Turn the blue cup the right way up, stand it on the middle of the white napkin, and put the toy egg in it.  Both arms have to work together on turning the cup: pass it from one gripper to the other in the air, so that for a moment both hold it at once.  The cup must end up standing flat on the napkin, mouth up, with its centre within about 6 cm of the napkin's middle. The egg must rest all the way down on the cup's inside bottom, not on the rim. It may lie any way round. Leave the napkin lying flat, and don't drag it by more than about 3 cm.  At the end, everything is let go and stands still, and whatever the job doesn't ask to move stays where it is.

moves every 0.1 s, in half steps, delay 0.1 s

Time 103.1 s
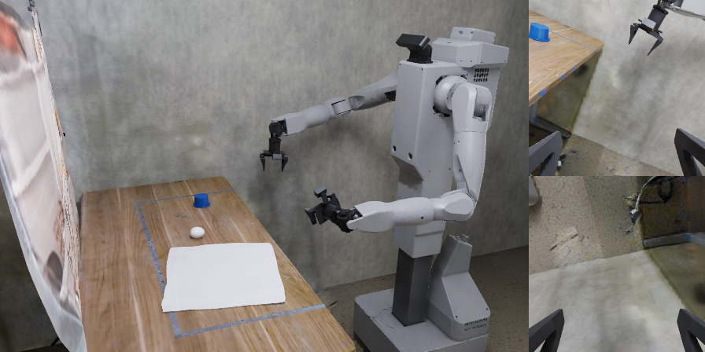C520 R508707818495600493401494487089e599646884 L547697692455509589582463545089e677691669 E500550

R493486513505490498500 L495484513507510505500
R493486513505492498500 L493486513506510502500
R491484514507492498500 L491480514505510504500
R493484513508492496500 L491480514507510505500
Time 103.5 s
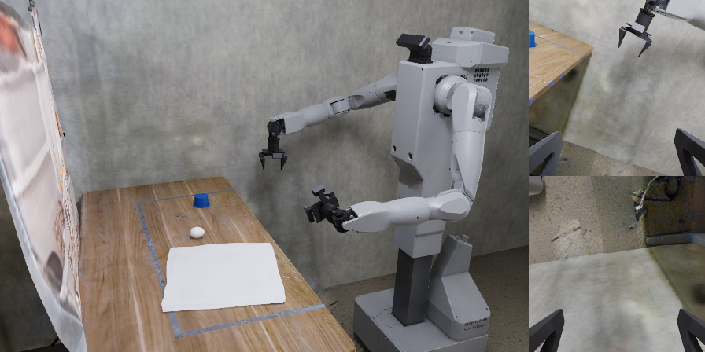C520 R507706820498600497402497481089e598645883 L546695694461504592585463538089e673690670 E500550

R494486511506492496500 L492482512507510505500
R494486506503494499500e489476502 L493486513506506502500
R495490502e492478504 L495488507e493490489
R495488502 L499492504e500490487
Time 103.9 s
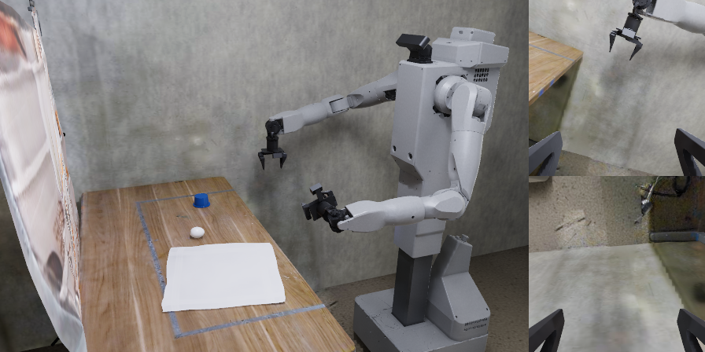C520 R507706822501600501403501476089e596643883 L545693697466499594588463531089e669689670 E500550

R490486503
R494490500 L497496490
R498494499 L496494492
R498496499 L498494495
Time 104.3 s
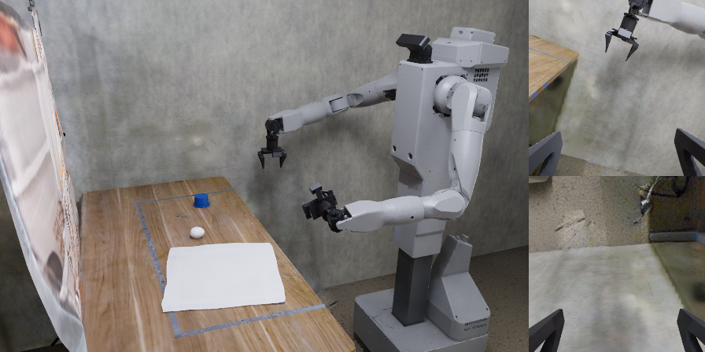C520 R507705822500600500403500476089e596642883 L546693698468499595588463530089e669689669 E500550

L499494497
L499496497
L499496497
L500496500
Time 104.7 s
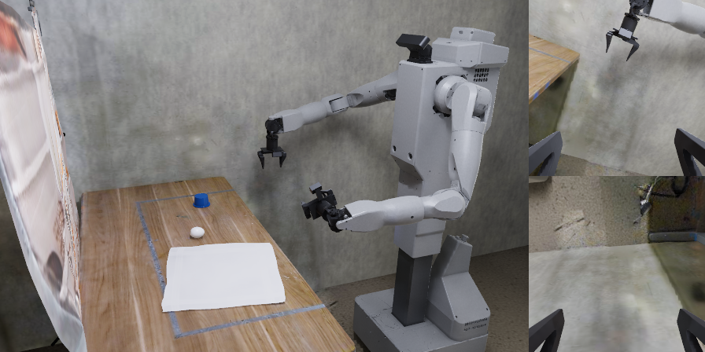C520 R507705822500600500403500476089e595642883 L545693698467499594588463530089e669689669 E500550

hold
hold
hold
R500496500
hold
hold
R500496500
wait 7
L500496500
B505501500
B510502500
B515504500
B518505500
B519505500
L500496500 B520505500
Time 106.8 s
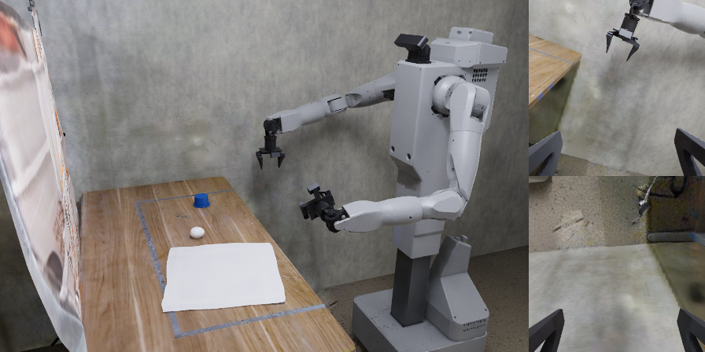C520 R504705821500600500403500476089e593642882 L543693696467499594588463530089e667688667 E500550

B519505500
B520505500
B520505500
B520505500
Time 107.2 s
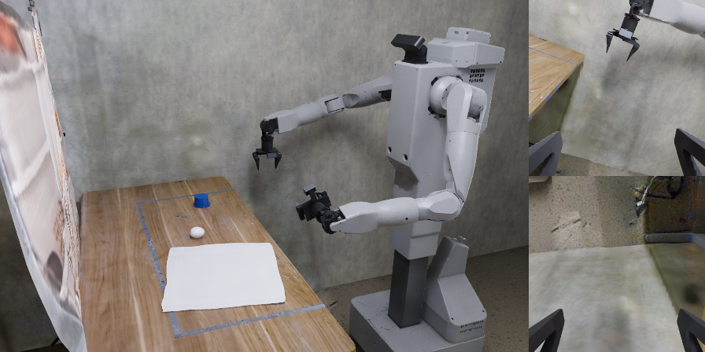C520 R500705818500600500403500476089e589642879 L539693694467499594588463530089e662688665 E500550

B520505500
B519505500
B519505500
B519505500
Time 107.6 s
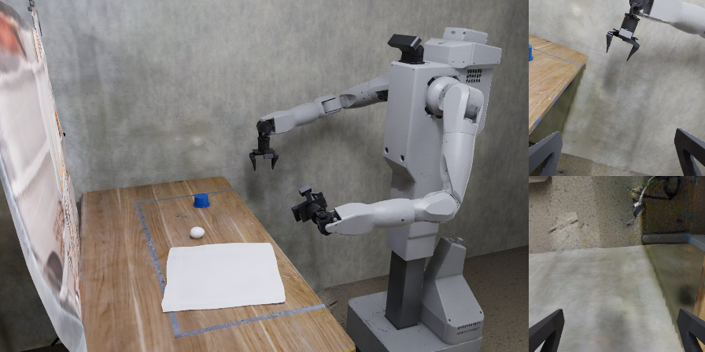C520 R496705815500600500403500476089e585642877 L534693691467499594588463530089e658688662 E500550

B519505500
B520505500
B520505500
B520505500
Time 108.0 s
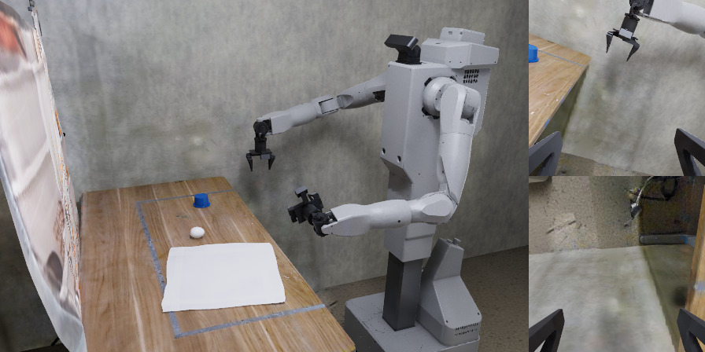C520 R492705813500600500403500476089e581642874 L530693688467499594588463530089e654688660 E500550

B520505500
B519505500
B519505500
B519505500
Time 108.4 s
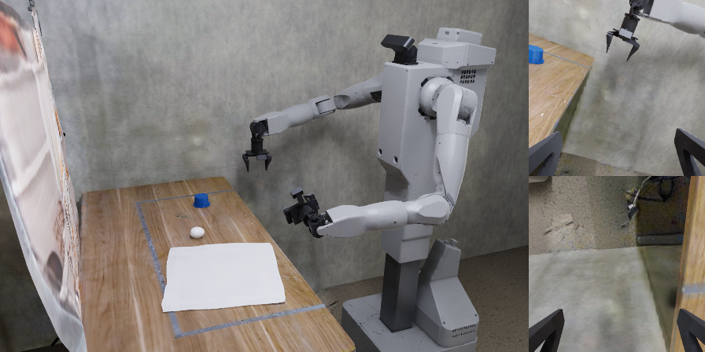C520 R488705810500600500403500476089e577642871 L526693686467499594588463530089e650688657 E500550

B519505500
B520505500
B520505500
B520505500
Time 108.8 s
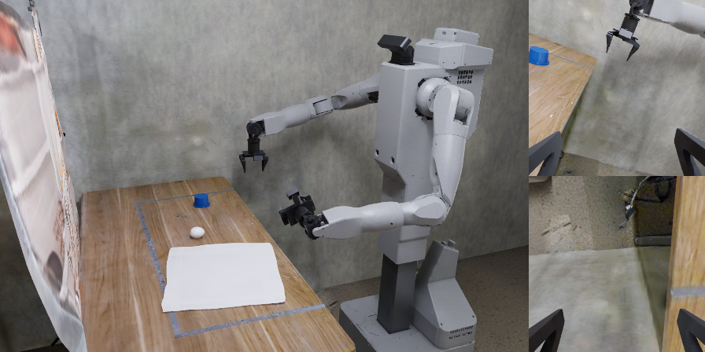C520 R484705808500600500403500476089e573642869 L522693683467499594588463530089e646688654 E500550

B520505500
B519505500
B519505500
B519505500
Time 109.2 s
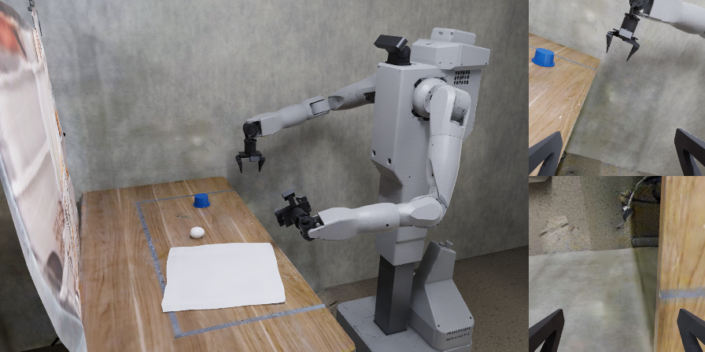C520 R479705805500600500403500476089e568642866 L518693681467499594588463530089e642688652 E500550

B520505500
B520505500
B520505500
B520505500
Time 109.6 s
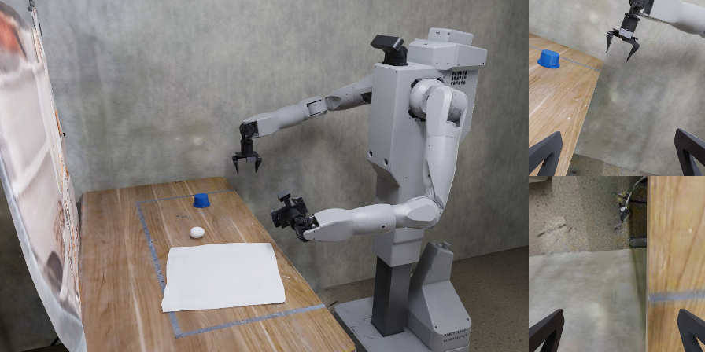C520 R475705802500600500403500476089e564642864 L514693678467499594588463530089e638688649 E500550

B519505500
B519506500
B519506500
B519505500
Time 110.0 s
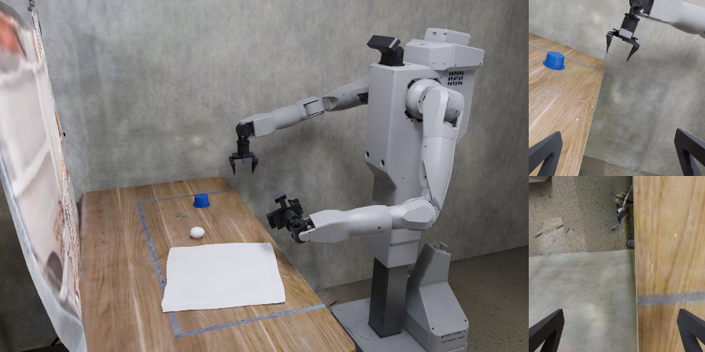C520 R471705800500600500403500476089e560642861 L510693675467499594588463530089e634688647 E500550

B520505500
B520505500
B520505500
B520505500
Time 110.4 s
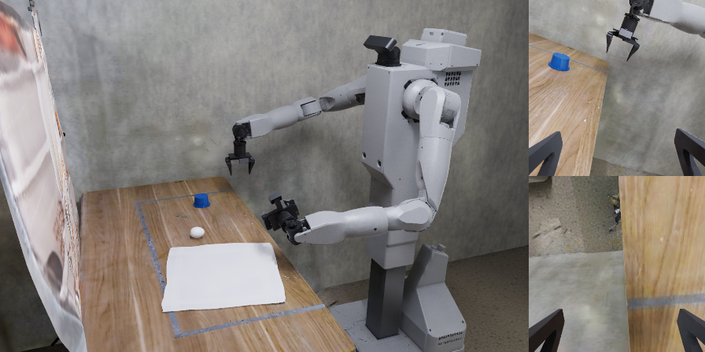C520 R467705797500600500403500476089e556642858 L506693673467499594588463530089e630688644 E500550

B520505500
B519505500
B519505500
B519505500
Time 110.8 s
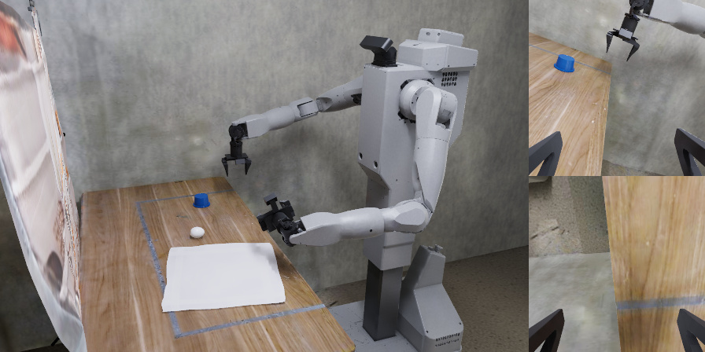C520 R463705794500600500403500476089e552642856 L502693670467499594588463530089e626688641 E500550

B519505500
B520505500
B520505500
B520505500
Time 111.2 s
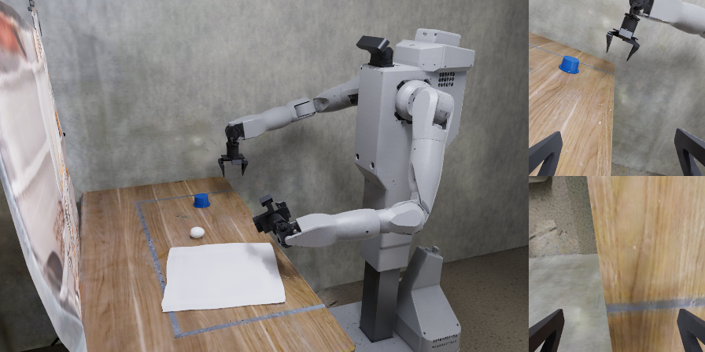C520 R459705792500600500403500476089e548642853 L498693667467499594588463530089e622688639 E500550

L500496500 B520505500
B520505500
B519505500
B519505500
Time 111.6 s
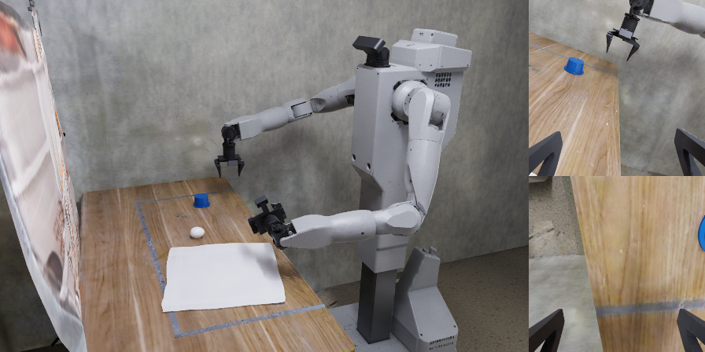C520 R455705789500600500403500476089e544642850 L494693665467499594588463530089e617688636 E500550

B519505500
B519505500
B520505500
B520505500
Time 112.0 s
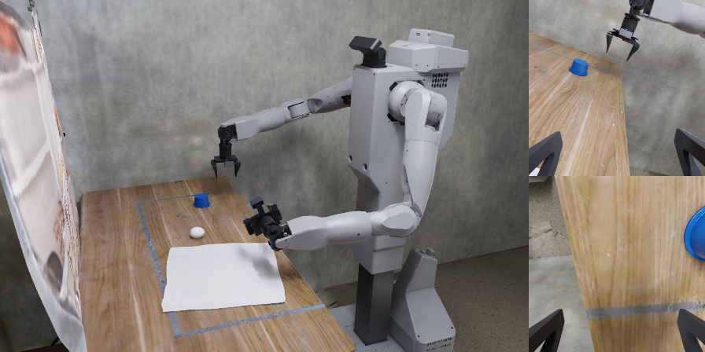C520 R451705787500600500403500476089e540642848 L490693662467499594588463530089e613688633 E500550

B520505500
L498496499 B520505500
B520505500
B519505500
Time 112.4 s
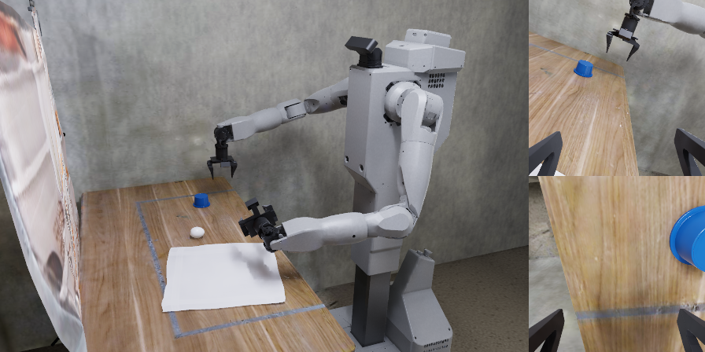C520 R447705784500600500403500476089e536642845 L485693660467499594588463530089e609688631 E500550

B519505500
B519506500
B519506500
B520505500
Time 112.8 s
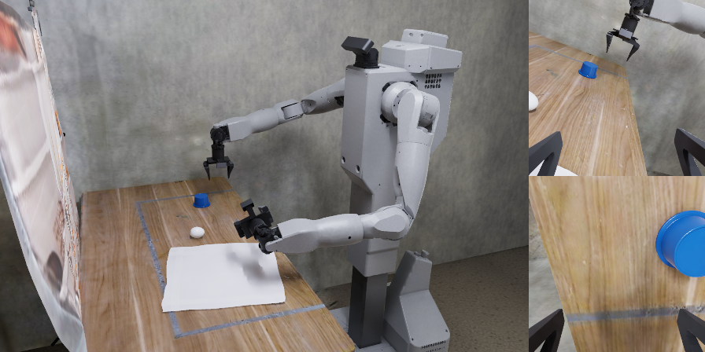C520 R443705782500600500403500476089e532642843 L482693657467499594588463530089e606688629 E500550

B520505500
B520505500
B520505500
L500496500 B520505500
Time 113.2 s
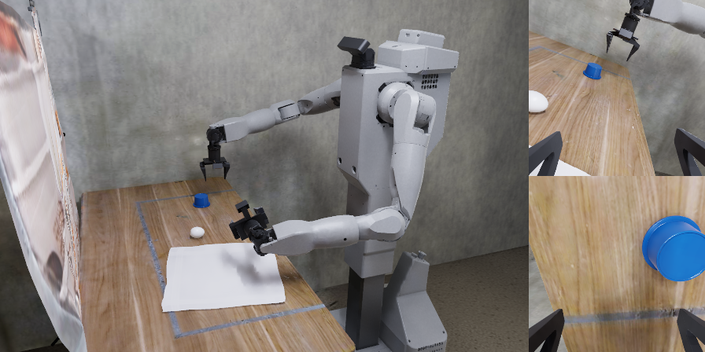C520 R439705779500600500403500476089e528642840 L477693654467499594588463530089e601688625 E500550

B519505500
B519505500
B519505500
B519505500
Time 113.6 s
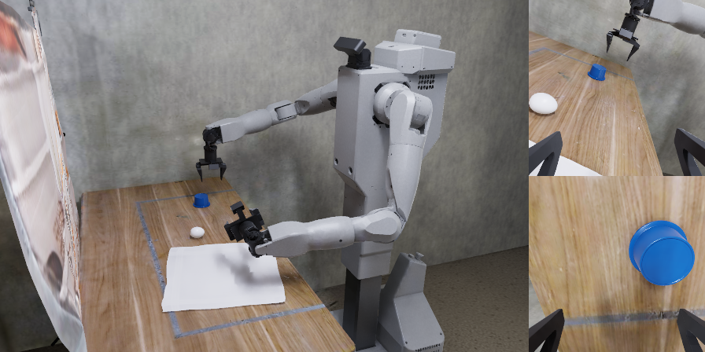C520 R435705776500600500403500476089e523642837 L473693652467499594588463530089e597688623 E500550

B520505500
B520505500
B520505500
B520505500
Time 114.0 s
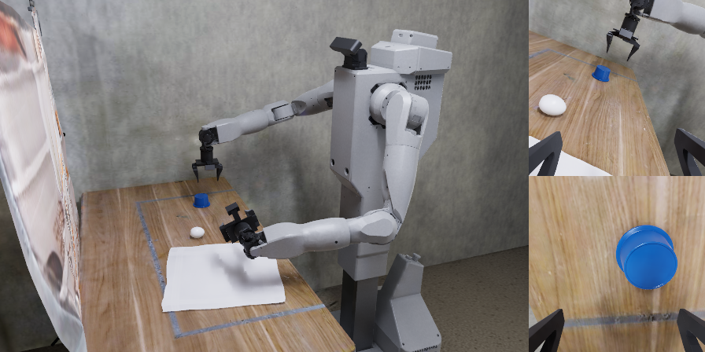C520 R431705774500600500403500476089e520642835 L470693649467499594588463530089e593688621 E500550

B520505500
B515504500
B510503500
B505502500
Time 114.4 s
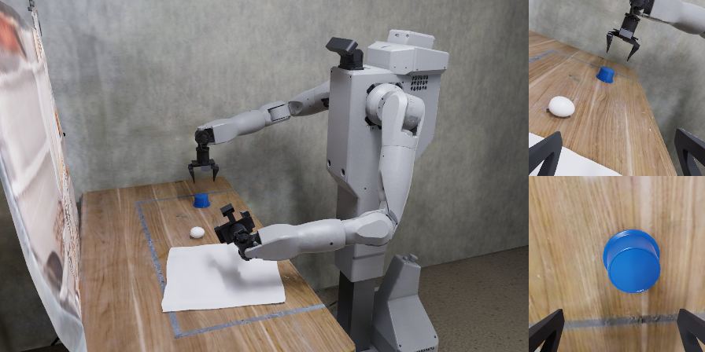C520 R427705771500600500403500476089e516642832 L465693646467499594588463530089e589688618 E500550

hold
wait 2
R493526495
R484554490
R491544490
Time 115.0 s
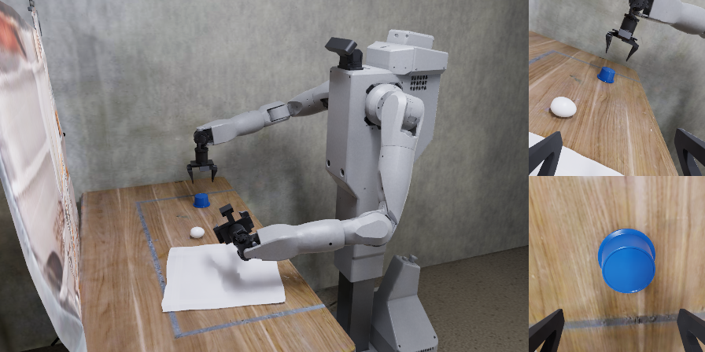C520 R424707771499600500403499476089e515642831 L465693646467499594588463530089e589688617 E500550

R503544486
R501544492
R496544499
R502530501
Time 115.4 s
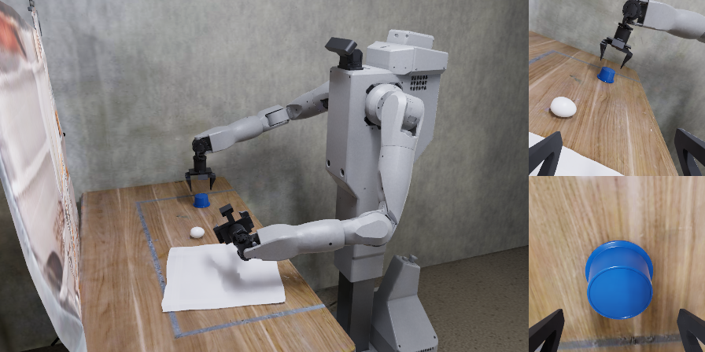C520 R423716770499600500403499476089e514646827 L465693646467499594588463530089e588688617 E500550

R506526496
R503524499 L500496500
R501522498
R504522501
